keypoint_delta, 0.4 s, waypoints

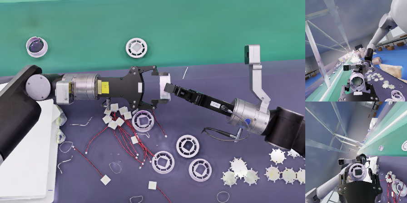R 39 763 228, -94 -11 33, 1 94 34, 68. L 16 764 229, 98 -17 -6, 0 34 -94, 50. Camera 976, 0 97 25, 100 0 0

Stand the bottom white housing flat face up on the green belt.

R497500500500519507499479493 L500499500500497510500504490
